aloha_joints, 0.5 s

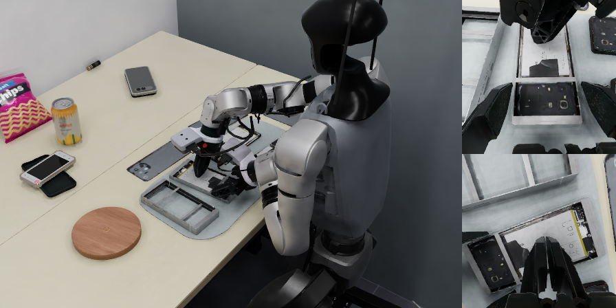R joints -73 -2 48 33 4 70 49, 304 70 28, 8 36 -93, 96 -28 -2, 2. L joints -4 10 -36 -38 -48 51 72, 236 57 24, 76 6 -65, 8 -100 -1, 81. Camera -410 882 910, 48 -63 -61, -79 -61 0
[-0.069, 0.178, -0.632, -0.660, -0.831, 0.889, 1.261, 0.99, -1.278, -0.033, 0.829, 0.572, 0.070, 1.222, 0.857, 0.03]

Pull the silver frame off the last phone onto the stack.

[-0.052, 0.204, -0.645, -0.627, -0.800, 0.836, 1.210, 1.00, -1.260, -0.018, 0.830, 0.606, 0.063, 1.182, 0.838, 0.02]
